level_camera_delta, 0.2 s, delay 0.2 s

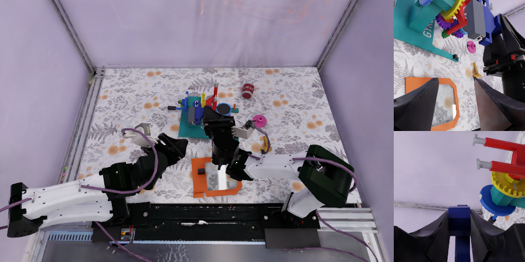R 35 709 504, 3 -1 100, 18 98 0, 24. L -70 728 387, 31 27 91, 70 -71 -3, 45. Camera 965, -1 86 51, 100 1 0

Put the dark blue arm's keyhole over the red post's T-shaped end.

R500500500500500500476 L518485525506475452499
